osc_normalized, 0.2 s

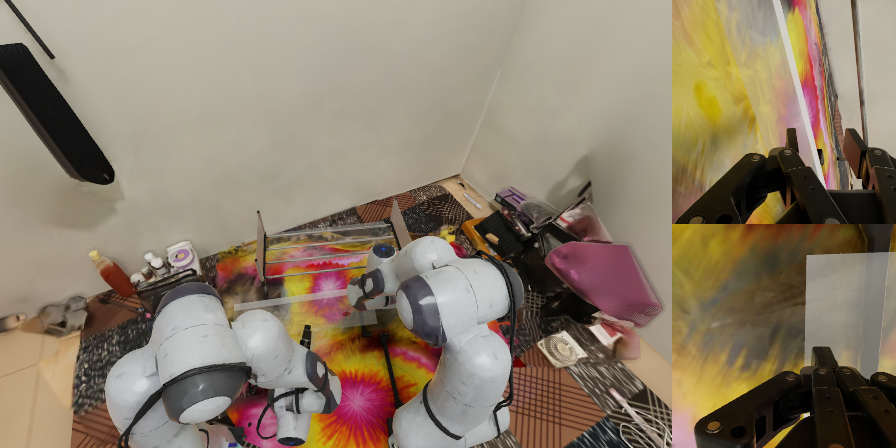R 435 -217 37, 0 0 -100, -1 100 0, 1. L 316 28 79, 94 -7 -34, 32 -21 92, 40. Camera -114 -43 1131, 66 -4 -75, -5 -100 1

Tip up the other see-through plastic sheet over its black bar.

[0.001, -0.003, -0.050, 0.000, 0.000, 0.000, 1.00, 0.000, 0.000, 0.000, 0.000, 0.000, 0.000, 0.08]
